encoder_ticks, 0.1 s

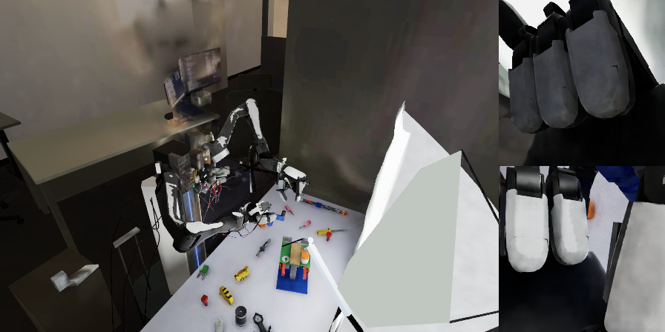R joints -30 -86 49 -114 11 -83, 324 151 157, 80 42 -44, 57 -75 34, 18, tips 34 95 73, 35 51 78, 22 77 10, 38 76 -3, 52 74 -17. L joints 44 -20 28 -38 -48 55, 396 174 271, 24 -88 -40, 95 14 27, 39, tips 32 -100 75, 33 -36 78, 21 -71 12, 36 -70 -1, 51 -70 -13. Camera 782 -809 1092, -45 72 -53, 85 53 0
1712,1072,2602,749,2179,1106,18,34,95,73,35,51,78,22,77,10,38,76,-3,52,74,-17,2547,1823,2362,1613,1504,2673,39,32,-100,75,33,-36,78,21,-71,12,36,-70,-1,51,-70,-13

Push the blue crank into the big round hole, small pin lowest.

1710,1152,2564,787,2201,1019,0,34,95,73,35,51,78,22,77,10,38,76,-3,52,74,-17,2546,1801,2374,1653,1495,2679,35,32,-100,75,33,-35,78,21,-71,12,36,-70,-1,51,-70,-13
